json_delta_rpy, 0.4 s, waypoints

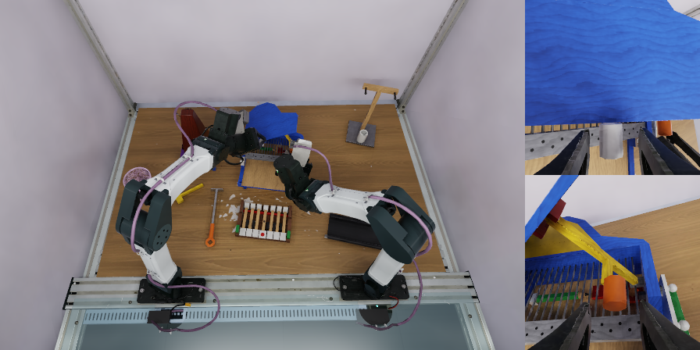R 393 -73 157, 92 -4 -38, -12 -97 -20, 32. L 428 36 185, 51 -60 -61, -12 -76 64, 33. Camera -146 26 968, 50 0 -87, -1 -100 -1

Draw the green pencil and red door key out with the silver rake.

{"right": {"position": {"x": -28.6, "y": -1.1, "z": 19.6}, "rotation": {"roll": 0.6, "pitch": -0.5, "yaw": -1.2}}, "left": {"position": {"x": -56.3, "y": 39.8, "z": -3.8}, "rotation": {"roll": 5.2, "pitch": 1.0, "yaw": 0.3}, "grip": 0.37}}
